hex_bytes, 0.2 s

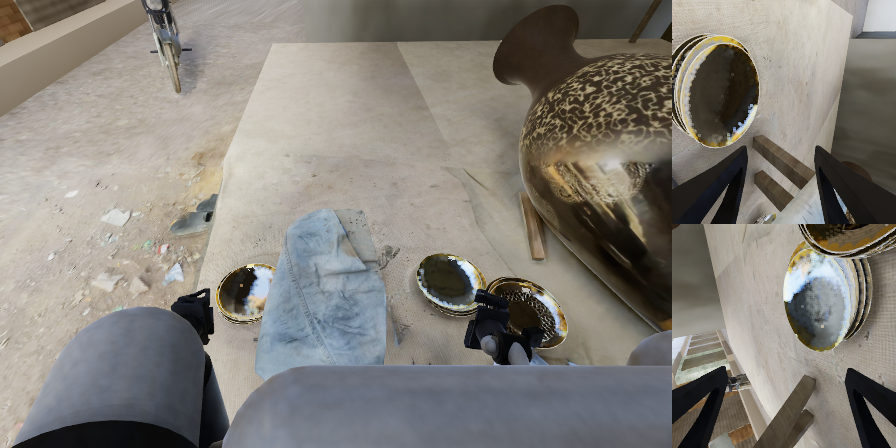R 350 684 366, 16 49 86, -9 87 -48, 89. L -309 648 366, 0 45 90, 1 -90 45, 49. Base. Camera 901, 0 72 69, 100 0 0

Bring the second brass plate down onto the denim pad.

8008008008008008000008008008008008008006FC80E8807C5
